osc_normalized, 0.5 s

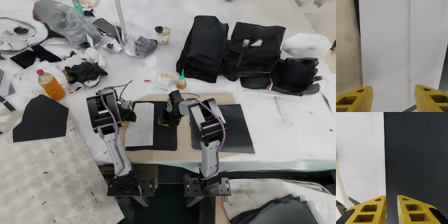R 334 36 68, 6 55 -83, 3 -84 -55, 11. L 343 214 62, -5 -39 -92, -6 -92 40, 42. Camera -151 19 1009, 51 -1 -86, 0 -100 1

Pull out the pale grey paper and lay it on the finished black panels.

[-0.015, 0.240, -0.167, 0.163, 0.077, -0.012, 1.00, 0.008, 0.081, -0.068, 0.059, -0.012, 0.066, 0.11]
